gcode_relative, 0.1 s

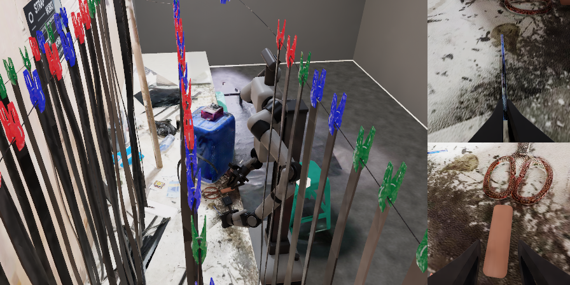R 163 19 27, 70 40 -59, 43 -90 -11, 36. L 231 251 22, 39 -71 -59, -90 -43 -7, 4. Camera 381 1594 1405, -6 -82 -56, -100 8 0

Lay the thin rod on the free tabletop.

T1 G91 G1 X0.3 Y1.1 Z-1.7 A-0.3 B0.3 C-0.2 S36.2
T2 G91 G1 X0.2 Y0.0 Z-3.0 A0.0 B0.0 C0.0 S0.0
